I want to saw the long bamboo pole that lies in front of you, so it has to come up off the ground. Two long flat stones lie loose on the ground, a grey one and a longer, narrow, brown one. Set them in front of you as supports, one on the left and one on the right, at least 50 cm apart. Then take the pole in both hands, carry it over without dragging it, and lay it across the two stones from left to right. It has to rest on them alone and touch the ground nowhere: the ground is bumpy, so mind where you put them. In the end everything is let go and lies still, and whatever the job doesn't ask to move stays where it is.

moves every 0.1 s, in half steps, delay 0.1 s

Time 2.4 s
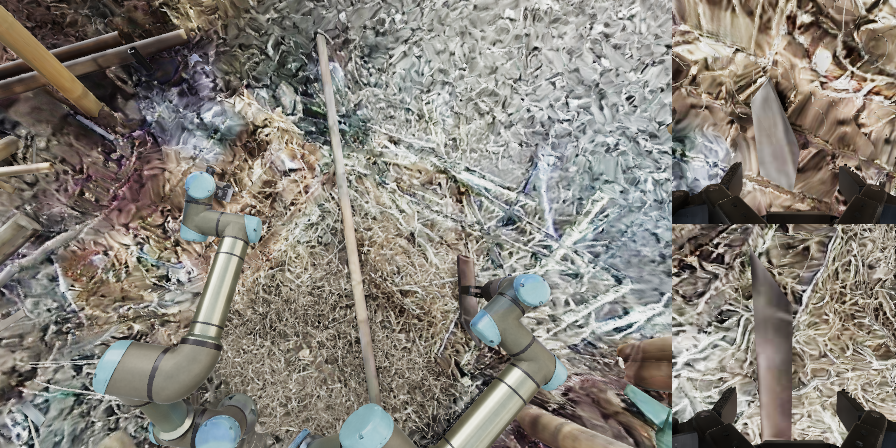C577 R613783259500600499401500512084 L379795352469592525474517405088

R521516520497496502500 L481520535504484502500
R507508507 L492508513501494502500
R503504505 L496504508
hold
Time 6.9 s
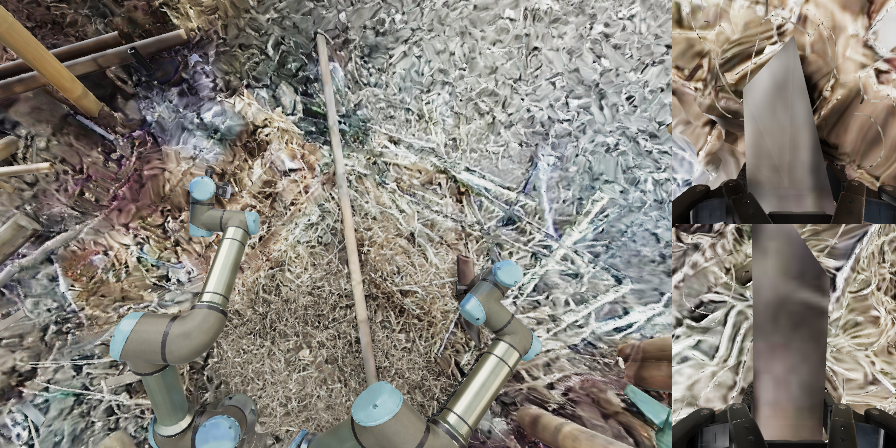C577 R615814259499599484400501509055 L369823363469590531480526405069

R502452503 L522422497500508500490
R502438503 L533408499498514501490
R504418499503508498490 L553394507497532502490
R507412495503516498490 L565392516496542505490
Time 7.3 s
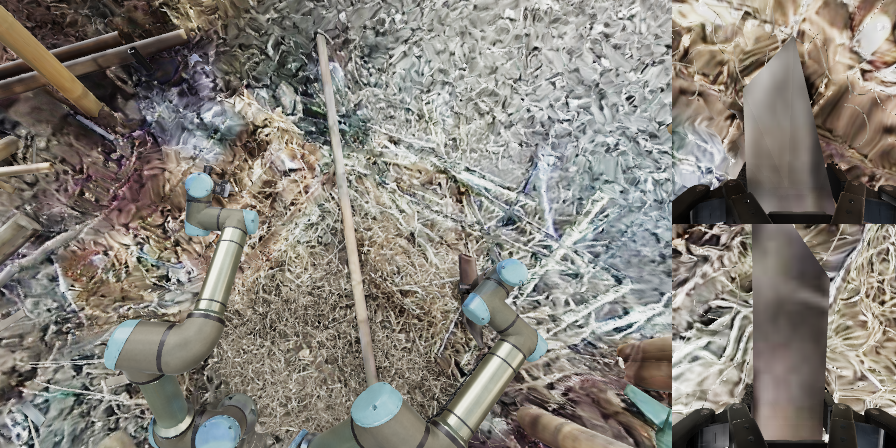C577 R615806259499599484400500509055 L373809362471590532473524407069

R511404485505526497490 L579402523495556506490
R516406477504532495490 L581412527493560507490
R517418469504540495490 L579438526493564507490
R519428468504546495490 L576452526493566507490
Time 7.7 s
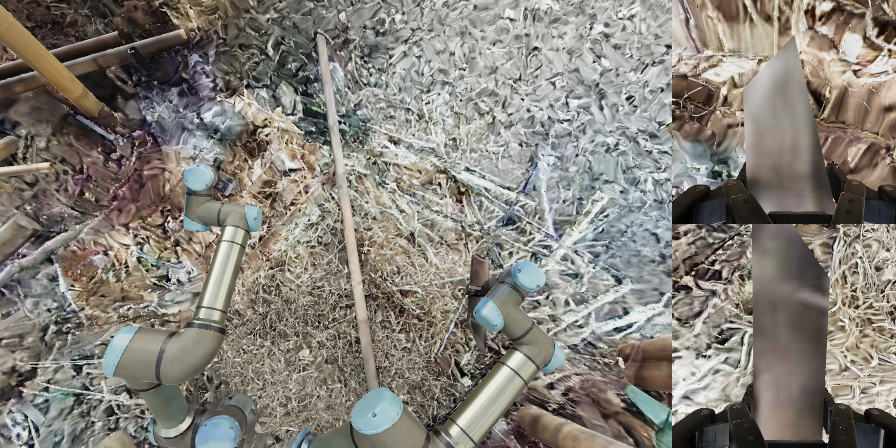C577 R618791255498599486404502528055 L387793367480591537440518422069

R519448465505550497490 L572476523493566507490
R521460466507550495490 L571484526492564506490
R519474468507550495490 L570498525492564506490
R517482469505550497490 L570494525492564506490
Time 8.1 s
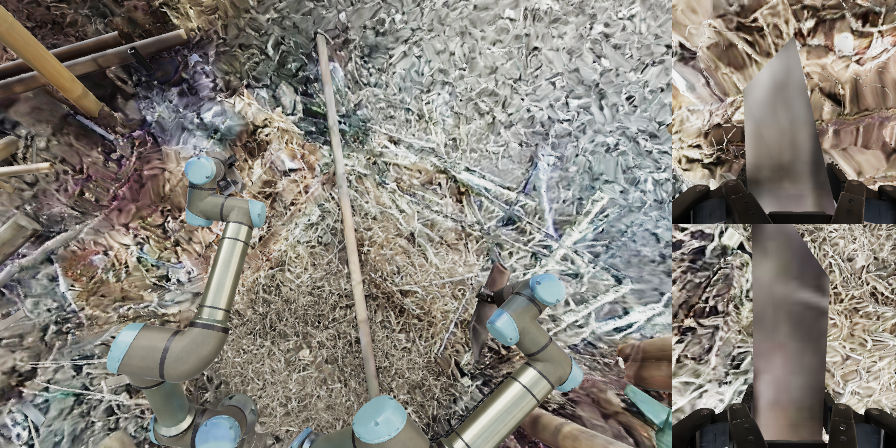C577 R621785249496599490417503556055 L400789371492592538413512452069

R517484469505550497490 L571496522493566507490
R517486469505550497490 L570494525493566507490
R516486470505548494490 L569496523493566507490
R516486470504546495490 L569494523493564507490
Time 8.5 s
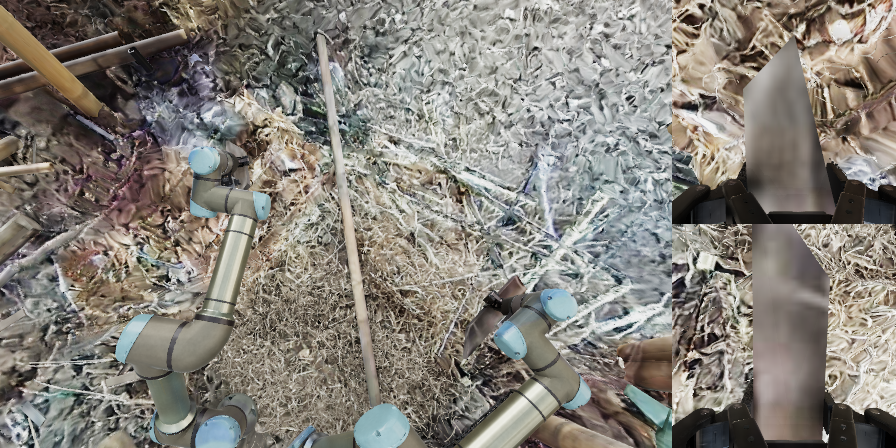C577 R624784243495600493439502579055 L412788375503594534401506491069

R513488474504538495490 L564496519493558507490
R512488479503532498490 L557498519493552505490
R508490487503522498490 L541500513495536503490
R506490491503516498490 L528500510497524502490
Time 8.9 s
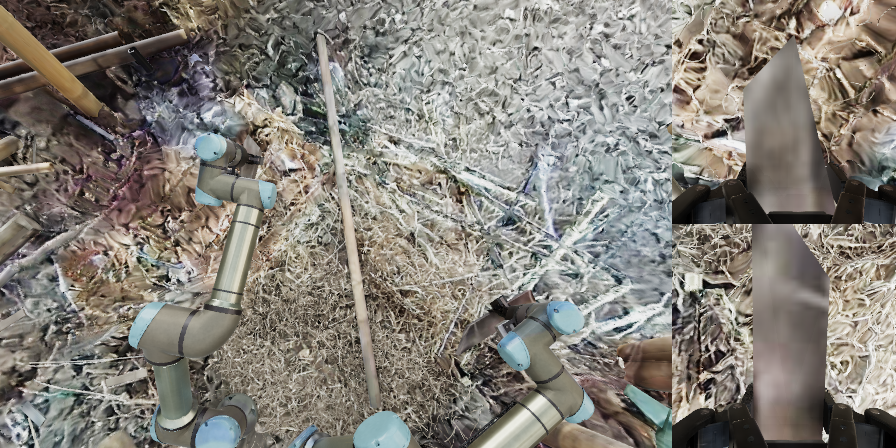C577 R626783239495600496457502590055 L422788378510595528403503524069

R502490496502506499490 L515500504498510501490
R502490499 L508500504
R501490502
hold
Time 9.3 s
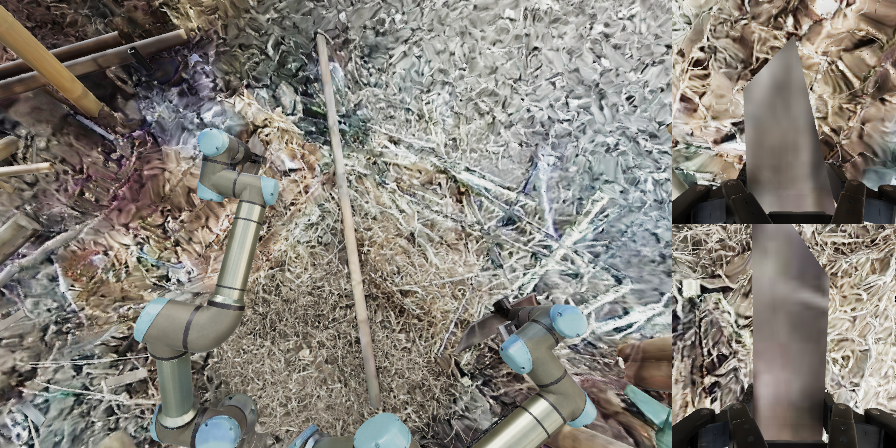C577 R626782238495600496460502591055 L424787378511596527404503528069

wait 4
R497504507 L509504499501502502490
R493510515 L520510498
R483528531501502497490 L545526495504508502490
R473544545 L564532495504510502490
